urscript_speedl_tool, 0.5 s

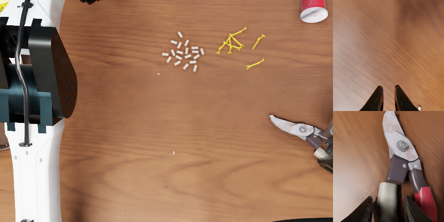R 189 852 240, -56 72 42, 62 2 79, 29. L -187 777 542, 2 99 15, 78 -11 61, 10. Camera 868, -9 93 36, 99 10 0

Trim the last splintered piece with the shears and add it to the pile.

speedl(in_tool([0.012, 0.000, -0.024, 0.00, 0.00, 0.00]), a=5) # right
rq_move(188) # right
speedl(in_tool([0.000, 0.000, 0.000, 0.00, 0.00, 0.00]), a=5) # left
rq_move(226) # left
